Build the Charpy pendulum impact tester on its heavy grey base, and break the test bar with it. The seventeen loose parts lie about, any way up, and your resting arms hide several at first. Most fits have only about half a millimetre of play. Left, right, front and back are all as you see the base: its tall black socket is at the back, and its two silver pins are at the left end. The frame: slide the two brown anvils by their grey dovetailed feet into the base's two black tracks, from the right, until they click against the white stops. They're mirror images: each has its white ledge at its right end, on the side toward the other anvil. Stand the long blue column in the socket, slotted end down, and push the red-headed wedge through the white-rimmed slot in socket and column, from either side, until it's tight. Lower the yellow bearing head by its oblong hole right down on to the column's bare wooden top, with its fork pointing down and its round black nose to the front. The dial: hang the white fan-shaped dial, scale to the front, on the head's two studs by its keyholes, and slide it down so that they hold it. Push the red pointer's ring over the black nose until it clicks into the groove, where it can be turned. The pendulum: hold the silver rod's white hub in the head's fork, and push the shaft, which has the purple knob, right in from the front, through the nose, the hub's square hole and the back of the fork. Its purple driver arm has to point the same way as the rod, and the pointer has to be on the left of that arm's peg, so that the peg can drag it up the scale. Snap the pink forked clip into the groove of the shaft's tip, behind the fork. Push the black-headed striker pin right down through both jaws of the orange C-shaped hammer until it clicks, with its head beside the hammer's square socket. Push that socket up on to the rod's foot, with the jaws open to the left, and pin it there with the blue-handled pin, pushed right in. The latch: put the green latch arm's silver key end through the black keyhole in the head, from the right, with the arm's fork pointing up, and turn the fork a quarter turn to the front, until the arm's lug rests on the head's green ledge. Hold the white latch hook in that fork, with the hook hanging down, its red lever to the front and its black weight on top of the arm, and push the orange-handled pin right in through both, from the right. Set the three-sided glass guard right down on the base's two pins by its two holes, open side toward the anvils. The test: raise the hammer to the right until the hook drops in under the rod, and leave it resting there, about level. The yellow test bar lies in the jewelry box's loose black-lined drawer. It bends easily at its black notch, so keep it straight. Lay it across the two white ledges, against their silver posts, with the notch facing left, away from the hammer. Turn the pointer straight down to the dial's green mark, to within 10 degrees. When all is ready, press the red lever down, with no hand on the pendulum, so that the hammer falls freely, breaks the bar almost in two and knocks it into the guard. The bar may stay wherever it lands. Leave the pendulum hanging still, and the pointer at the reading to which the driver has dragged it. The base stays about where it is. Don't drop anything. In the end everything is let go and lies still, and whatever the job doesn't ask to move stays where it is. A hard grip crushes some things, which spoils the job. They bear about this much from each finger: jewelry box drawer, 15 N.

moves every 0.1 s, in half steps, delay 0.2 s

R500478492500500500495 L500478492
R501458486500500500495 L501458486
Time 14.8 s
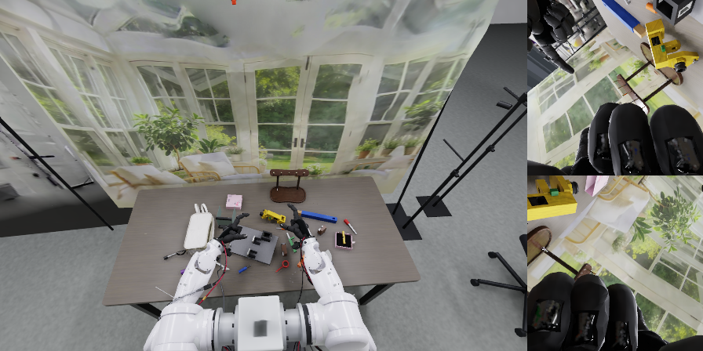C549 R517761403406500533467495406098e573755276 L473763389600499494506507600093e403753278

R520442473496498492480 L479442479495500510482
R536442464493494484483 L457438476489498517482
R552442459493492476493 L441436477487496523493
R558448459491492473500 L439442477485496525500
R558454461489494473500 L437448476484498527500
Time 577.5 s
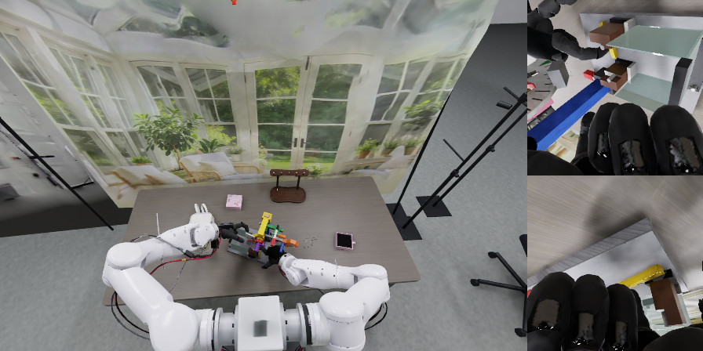C549 R493810373444582489517499401078e592729318 L465773384577544455521549584073e380688323

R498504498
R498506498
R498506496
R498506496
R498506496
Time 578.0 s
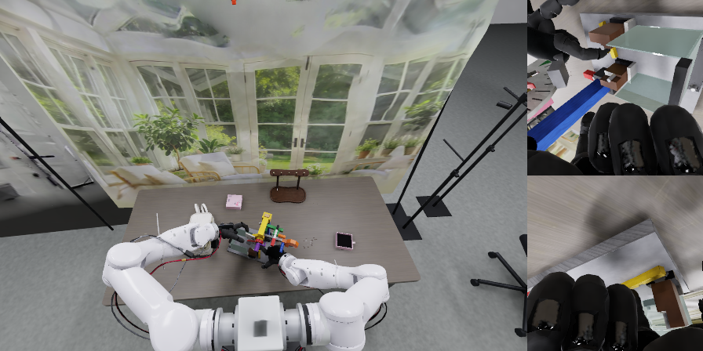C549 R493810373444582489517499401078e591730318 L465773384577544455521549584073e380688323

R498506496
R498506496
R500508496
R500508496
R500500500
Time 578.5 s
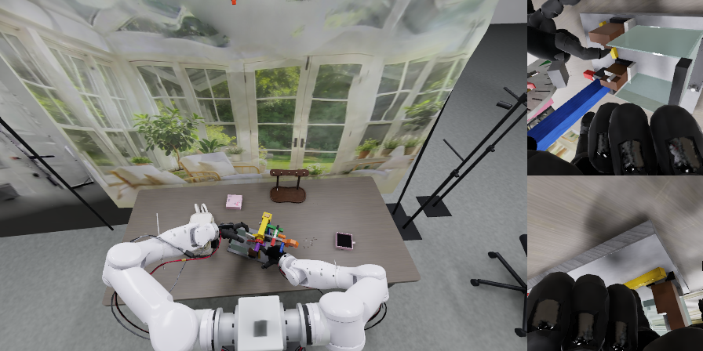C549 R493811373443582490517499401078e591730318 L465773384577544455521549584073e380688323

hold
hold
hold
hold
R500500500
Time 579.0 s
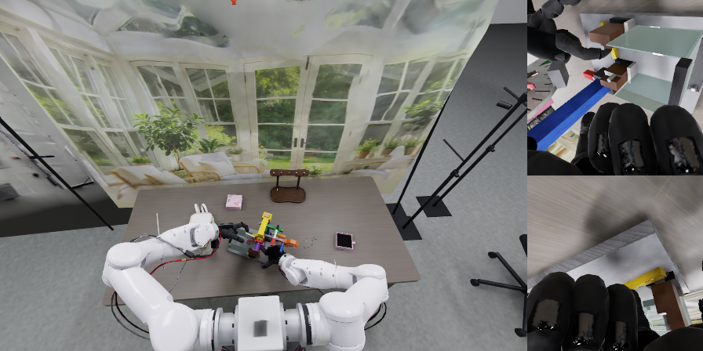C549 R493811373444582489517499402078e591730318 L465773384577544455521549584073e380688323

R498498500
hold
R496500500
R496500500
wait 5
R500502500
R498504500
R496508500
R496508498
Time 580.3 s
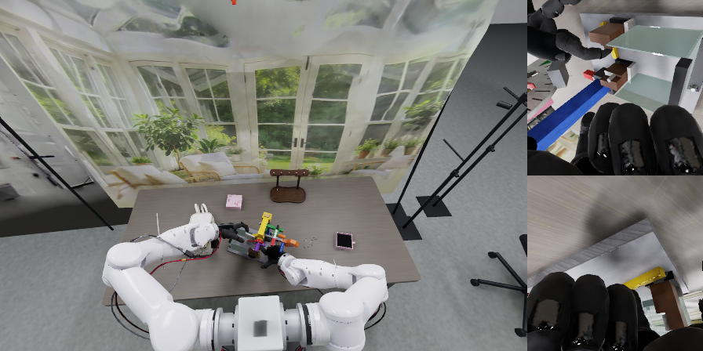C549 R492811373444582489517499401078e590730319 L465773384577544455521549584073e380688323

R498506494
R503504490
R503504486
R503506484
R501508482
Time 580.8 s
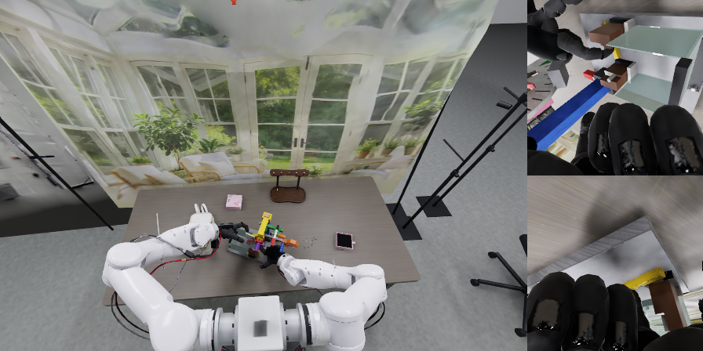C549 R492811373443582490517500401078e590731319 L465773384577544455521549584073e380688323

R499508480
R501508480
R503508478
R503508478
R503508478
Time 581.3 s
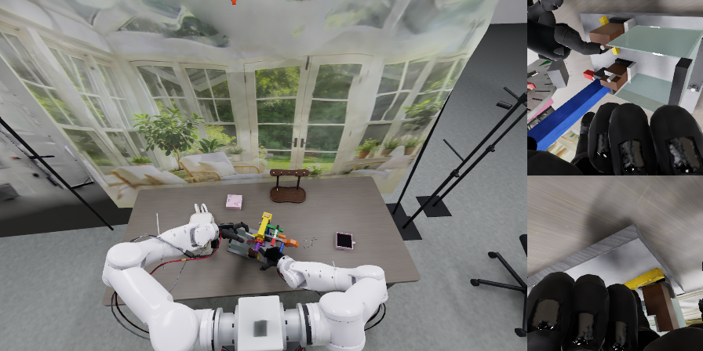C549 R491811371443582490517500401078e590731318 L465773384577544455521549584073e380688323

R503508478
R501508476
R499508474
R497508474
R497508478
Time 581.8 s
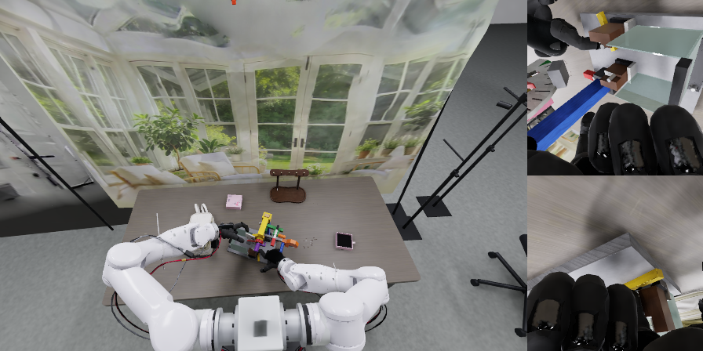C549 R492811369443582491516501401078e591731317 L465773384577544455521549584073e380688323

R497508480
R499506484
R499506486
R500500500500500500500
hold
